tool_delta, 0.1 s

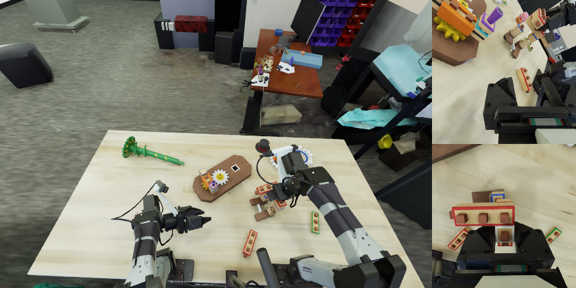R 275 726 308, -6 97 22, 95 -2 32, 31. L -33 732 236, 91 29 31, 42 -72 -56, 57. Camera 865, 2 78 63, 100 -2 0

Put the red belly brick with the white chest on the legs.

R507497500501504499469 L499503501497501497501
